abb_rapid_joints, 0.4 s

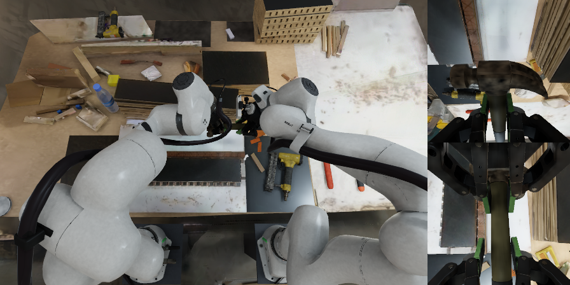R joints 76 -28 -64 -144 7 137 -80, 444 -100 247, -1 51 -86, 100 1 -1, 42. L joints -23 -4 -6 -133 -28 136 -98, 448 -35 247, 0 -37 -93, 100 0 0, 27. Camera 53 12 1137, 34 -1 -94, 0 -100 1
T_ROB_R: MoveAbsJ [76.4,-28.1,-64.4,-143.7,7.1,137.4,-80.1], vmax, fine, tool0;
T_ROB_R: g_MoveTo 41.9;
T_ROB_L: MoveAbsJ [-23.3,-3.6,-5.5,-132.6,-28.5,136.1,-97.7], vmax, fine, tool0;
T_ROB_L: g_MoveTo 27.4;

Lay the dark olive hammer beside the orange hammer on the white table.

T_ROB_R: MoveAbsJ [77.5,-26.9,-65.2,-143.4,7.8,138.4,-80.6], vmax, fine, tool0;
T_ROB_R: g_MoveTo 0.4;
T_ROB_L: g_MoveTo 0.0;
